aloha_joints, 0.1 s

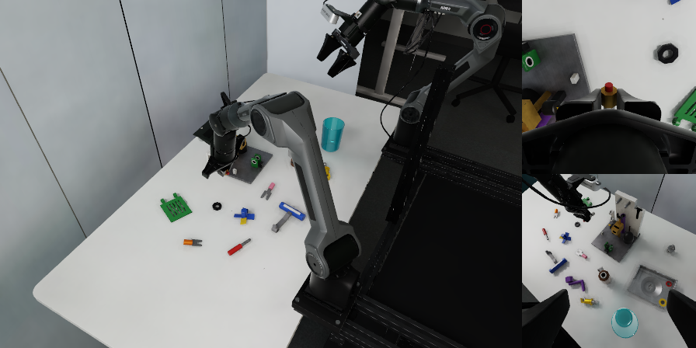R joints 2 61 -56 29 63 -45, 250 -208 322, 44 44 -78, 64 -77 -7, 100. L joints -23 123 -80 -7 36 -15, 412 96 83, 22 -17 -96, 10 98 -15, 17. Camera -106 758 851, 37 -63 -69, -86 -51 0
[-0.402, 2.150, -1.404, -0.123, 0.636, -0.259, 0.17, 0.029, 1.059, -0.984, 0.502, 1.101, -0.793, 1.00]

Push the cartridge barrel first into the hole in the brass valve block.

[-0.584, 2.132, -1.397, -0.033, 0.592, -0.595, 0.00, 0.014, 1.356, -1.131, 0.656, 1.099, -1.030, 1.00]
